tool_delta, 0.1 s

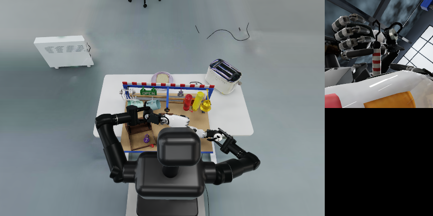R 111 1031 459, -67 -74 -3, -64 55 54, 39, tips -45 114 189, -51 180 199, -51 123 149, -71 125 142, -93 128 136. L 119 1018 477, 25 94 24, 93 -17 -31, 12, tips -1 141 168, 6 179 182, 17 140 131, 32 150 122, 53 158 115. Camera 1299, 0 86 51, 100 0 0

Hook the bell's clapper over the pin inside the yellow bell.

R501499501500500500461t502510497i500486499 L500500500500500500488i500500500l500500500
